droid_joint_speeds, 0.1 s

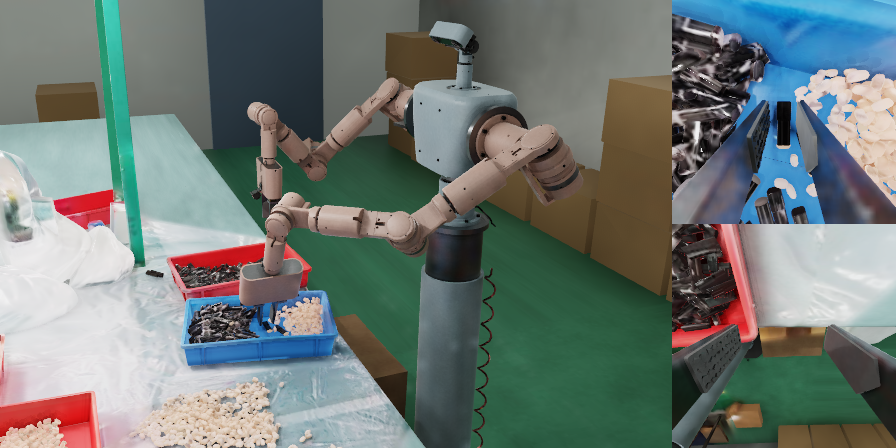R joints -53 64 89 -103 31 138 9, 426 -420 121, 1 -2 -100, 0 -100 2, 82. L joints -143 -101 145 -43 -54 70 49, 566 55 27, 1 -41 -91, -100 -2 0, 24. Camera 941 1617 865, -32 -88 -34, -94 34 0

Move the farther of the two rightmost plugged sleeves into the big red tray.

[0.00, 0.00, 0.00, 0.00, 0.00, 0.00, 0.00, 0.01, -0.01, -0.01, -0.01, 0.05, -0.01, -0.02, 0.04, 0.71]
